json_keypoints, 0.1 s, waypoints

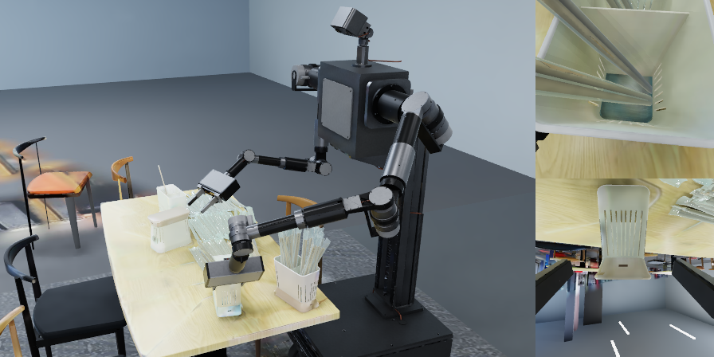R 548 -212 120, 81 30 -50, -35 94 -1, 82. L 590 336 95, -5 -68 -74, -100 9 -1, 74. Camera 967 1666 927, -33 -88 -34, -94 35 0
{"right": {"points": [450.7, -247.9, 180.3, 565.8, -260.0, 120.4, 530.6, -164.7, 119.7]}, "left": {"points": [596.5, 417.0, 183.4, 542.9, 340.0, 94.9, 637.0, 331.8, 95.5]}}

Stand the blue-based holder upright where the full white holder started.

{"right": {"points": [451.4, -247.4, 181.5, 566.6, -259.7, 121.6, 531.3, -164.0, 120.9]}, "left": {"points": [595.3, 416.8, 181.2, 563.1, 337.9, 92.6, 616.3, 333.2, 93.5]}}
